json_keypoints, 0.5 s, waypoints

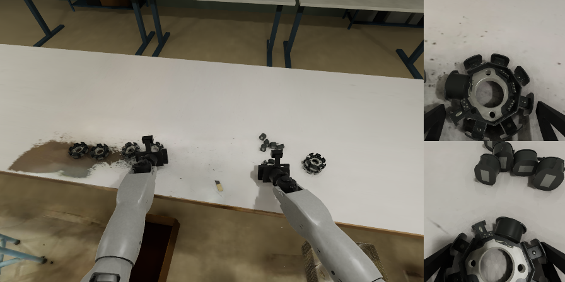R 631 -194 16, 78 2 -62, 3 -100 1, 84. L 699 333 21, 78 7 -62, 10 -100 1, 89. Base. Head 0 53. Camera 158 58 836, 60 1 -80, 1 -100 -1
{"right": {"points": [537.0, -195.4, 91.3, 629.5, -141.7, 16.1, 632.1, -245.4, 16.8]}, "left": {"points": [604.8, 323.7, 95.6, 704.1, 278.2, 21.8, 693.3, 386.8, 20.9]}, "base": [0.0, 0.0, 0.000], "head": [0.000, 0.917]}

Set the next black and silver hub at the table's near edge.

{"right": {"points": [538.3, -185.8, 113.2, 631.4, -127.1, 40.4, 635.7, -237.0, 40.3]}, "left": {"points": [635.9, 327.3, 97.2, 734.9, 293.0, 24.3, 726.1, 379.5, 23.6]}, "base": [-0.2, 0.1, 0.000]}
